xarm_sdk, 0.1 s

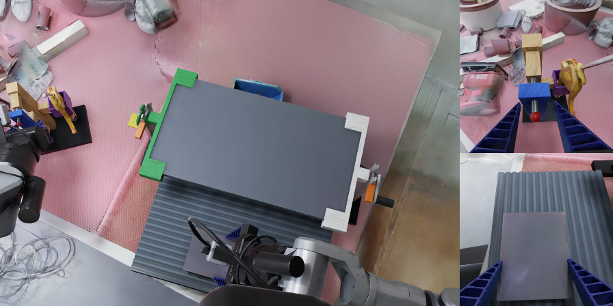R 224 47 84, 9 61 -79, 99 -14 0, 91. L 452 524 182, 76 31 -57, 38 -92 0, 50. Camera 137 17 1105, 31 4 -95, 13 -99 0
right.set_servo_cartesian([224.0, 47.5, 83.6, 179.9, -38.1, 81.8])
right.set_gripper_position(752)
left.set_servo_cartesian([452.0, 524.0, 182.3, 179.9, -55.1, 22.5])
left.set_gripper_position(411)

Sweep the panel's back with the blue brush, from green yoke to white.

right.set_servo_cartesian([222.7, 49.5, 78.8, 180.2, -38.5, 81.7])
right.set_gripper_position(413)
left.set_servo_cartesian([451.7, 525.8, 181.1, 179.9, -55.1, 22.4])
left.set_gripper_position(82)
